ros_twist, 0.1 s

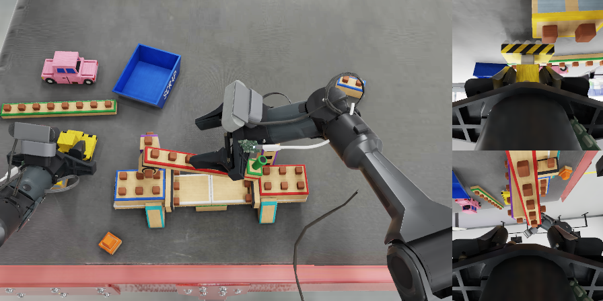R 347 3 201, 6 88 -48, -99 12 9, 56. L 418 277 64, 81 -13 -56, 17 99 0, 31. Camera -6 -4 840, 46 -5 -88, -4 -100 3

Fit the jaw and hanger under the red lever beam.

right_twist: {linear: {x: 0.057, y: -0.050, z: 0.009}, angular: {x: 0.03, y: 0.05, z: -0.29}}
right_gripper: {position: 0.058}
left_twist: {linear: {x: -0.028, y: -0.040, z: 0.092}, angular: {x: -0.11, y: -0.22, z: -0.12}}
left_gripper: {position: 0.000}
